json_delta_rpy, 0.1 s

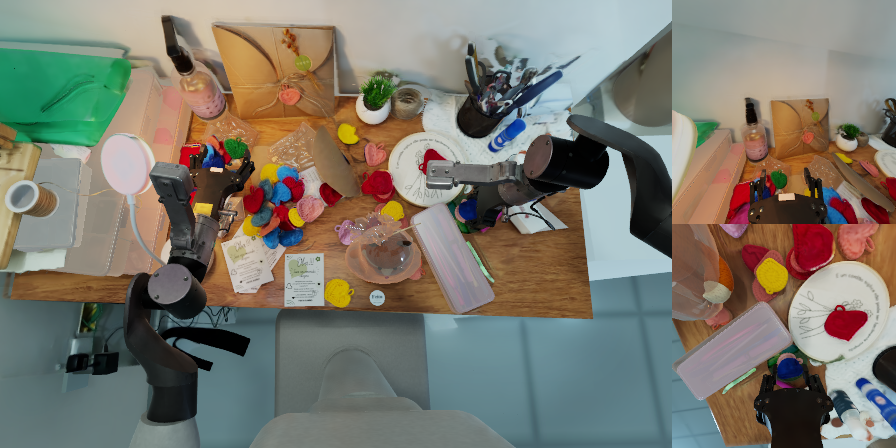R 376 -239 29, 2 14 -99, 98 -19 0, 46. L 467 220 121, 95 -15 -29, -16 -99 0, 71. Camera 193 29 756, 22 0 -98, -4 -100 -1

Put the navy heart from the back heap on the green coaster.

{"right": {"grip": 0.59}}
